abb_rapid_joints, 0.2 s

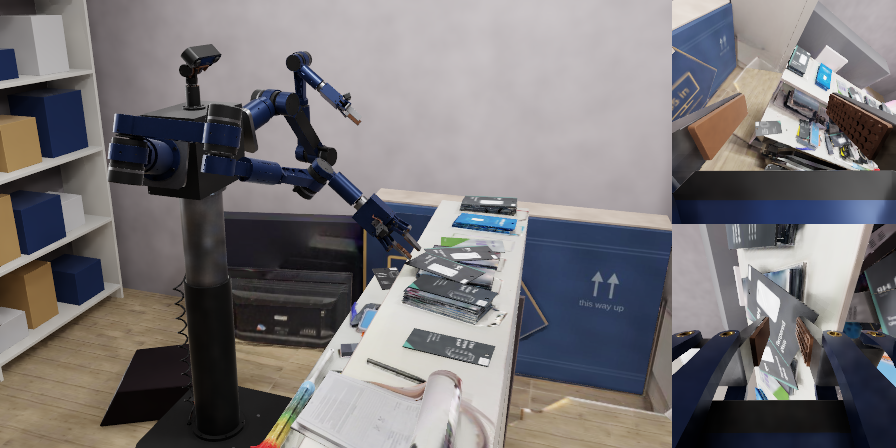R joints -2 66 -83 -140 -64 2, 676 -125 371, 77 3 -64, -64 -3 -77, 29. L joints -95 -68 -144 103 -129 148, 315 526 580, 79 0 -62, 30 -87 38, 75. Camera 1024 -1677 1022, -32 88 -34, 94 34 0
T_ROB_R: MoveAbsJ [-2.2,66.3,-82.8,-140.4,-63.7,1.9], vmax, fine, tool0;
T_ROB_R: g_MoveTo 28.6;
T_ROB_L: MoveAbsJ [-94.9,-68.4,-144.5,103.1,-129.2,147.6], vmax, fine, tool0;
T_ROB_L: g_MoveTo 75.4;

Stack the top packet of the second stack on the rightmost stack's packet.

T_ROB_R: MoveAbsJ [-4.3,65.0,-88.3,-143.8,-66.4,5.7], vmax, fine, tool0;
T_ROB_R: g_MoveTo 29.4;
